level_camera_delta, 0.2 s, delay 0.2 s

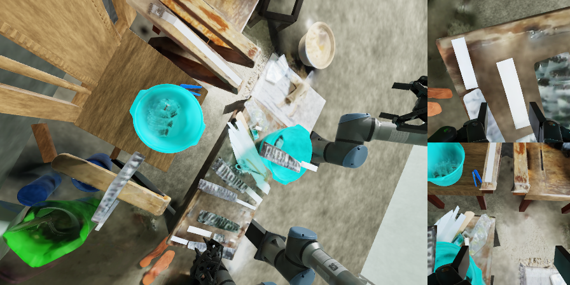R 652 284 46, -42 87 24, 47 -2 88, 88. L 221 630 -518, 1 100 0, 71 -1 70, 45. Camera 722, 40 91 -14, 92 -40 0

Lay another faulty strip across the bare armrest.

L585531462500469500499
